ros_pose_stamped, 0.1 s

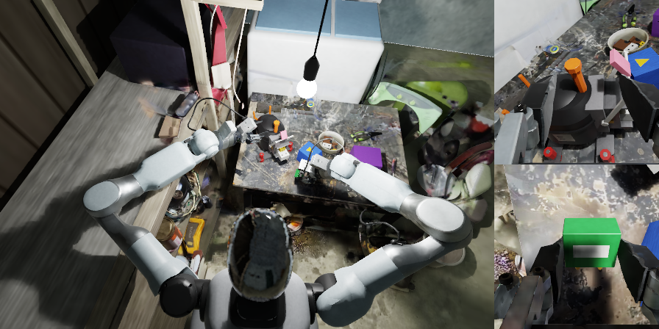R 532 -188 85, 38 38 -84, 91 -32 26, 40. L 635 -16 283, 59 -69 -41, -80 -52 -28, 50. Camera -97 19 1188, 52 2 -85, 3 -100 -1
right_pose: {position: {x: 0.5320, y: -0.1878, z: 0.0851}, orientation: {x: -0.764, y: -0.582, z: -0.276, w: 0.039}}
right_gripper: {position: 0.0397}
left_pose: {position: {x: 0.6346, y: -0.0164, z: 0.2832}, orientation: {x: 0.698, y: -0.465, z: 0.524, w: 0.148}}
left_gripper: {position: 0.0502}

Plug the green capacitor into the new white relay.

right_pose: {position: {x: 0.5369, y: -0.1643, z: 0.1001}, orientation: {x: -0.781, y: -0.494, z: -0.374, w: 0.076}}
right_gripper: {position: 0.0267}
left_pose: {position: {x: 0.6346, y: -0.0164, z: 0.2833}, orientation: {x: 0.698, y: -0.465, z: 0.524, w: 0.148}}
